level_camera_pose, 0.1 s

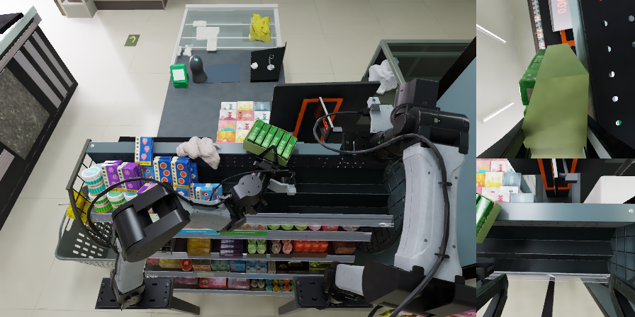R 299 529 362, -2 89 45, 100 2 0, 98. L 90 643 434, 41 -1 91, -11 99 6, 45. Camera 825, -1 84 54, 100 2 0
R575632340498589545600502500098 L523661358541499591489599506045

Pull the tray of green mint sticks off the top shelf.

L522664359541499591488599506040
